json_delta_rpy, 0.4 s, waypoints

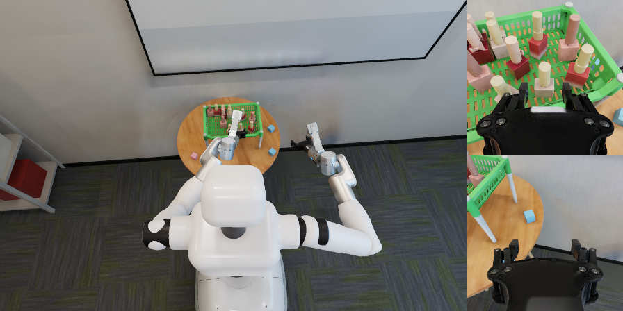R 510 -325 186, 79 23 -56, 28 -96 0, 71. L 578 -27 186, 78 -22 -59, -27 -96 1, 40. Camera -194 -13 1340, 48 1 -88, -1 -100 -2

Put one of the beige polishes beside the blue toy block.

{"right": {"position": {"x": 0.0, "y": 0.1, "z": 0.0}, "rotation": {"roll": 0.0, "pitch": 0.1, "yaw": -0.1}}, "left": {"position": {"x": 25.6, "y": -7.4, "z": -39.0}, "rotation": {"roll": 0.1, "pitch": 0.3, "yaw": 0.5}, "grip": 0.56}}
